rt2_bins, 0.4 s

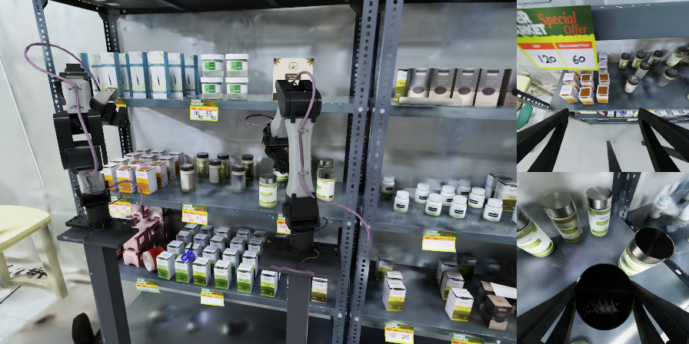R 411 -250 109, 66 -41 -62, -50 -86 4, 65. L 192 356 308, 84 1 -54, 0 -100 -2, 90. Camera -730 -366 477, 93 22 -31, 23 -97 0

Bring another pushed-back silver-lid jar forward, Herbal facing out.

0 123 122 129 129 125 188 109 128 128 128 128 128 128 0
